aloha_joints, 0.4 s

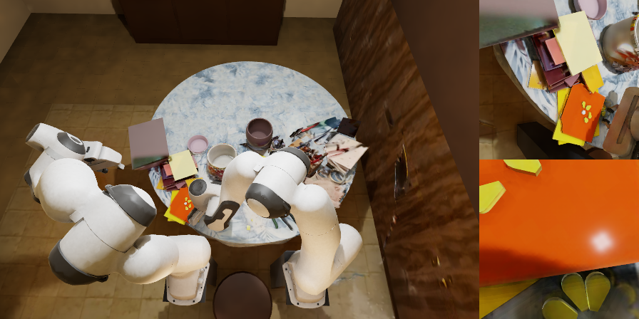R joints 42 34 15 -132 -28 162 70, 246 191 15, 0 0 -100, 83 -56 0, 28. L joints 5 -10 43 -131 -13 103 98, 313 525 307, 0 -47 -88, -2 -88 47, 78. Camera -106 29 1221, 46 1 -89, 2 -100 0
[0.092, -0.171, 0.747, -2.295, -0.222, 1.795, 1.706, 1.00, 0.735, 0.589, 0.256, -2.296, -0.487, 2.835, 1.225, 0.36]

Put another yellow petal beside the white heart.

[0.092, -0.171, 0.747, -2.295, -0.222, 1.795, 1.706, 1.00, 0.736, 0.603, 0.254, -2.280, -0.487, 2.833, 1.223, 0.37]
